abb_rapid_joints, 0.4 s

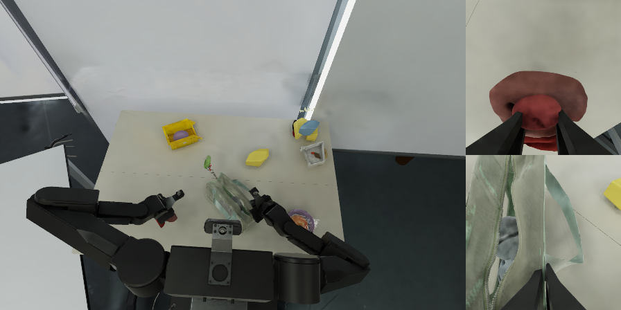R joints -16 43 52 -129 -36 -19 55, 320 -94 146, 52 50 -69, 70 -72 0, 3. L joints 80 -66 -123 138 56 33 -58, 263 258 146, 25 -1 -97, -74 -65 -19, 27. Camera -92 -28 1243, 50 2 -86, 7 -100 1
T_ROB_R: MoveAbsJ [-16.2,43.0,51.7,-129.2,-35.9,-18.6,55.0], vmax, fine, tool0;
T_ROB_R: g_MoveTo 3.2;
T_ROB_L: MoveAbsJ [80.1,-65.8,-123.4,137.7,56.1,33.1,-58.5], vmax, fine, tool0;
T_ROB_L: g_MoveTo 27.5;

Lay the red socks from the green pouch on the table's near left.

T_ROB_R: g_MoveTo 0.0;
T_ROB_L: MoveAbsJ [73.1,-73.0,-119.9,132.1,53.1,26.4,-53.3], vmax, fine, tool0;
T_ROB_L: g_MoveTo 16.5;
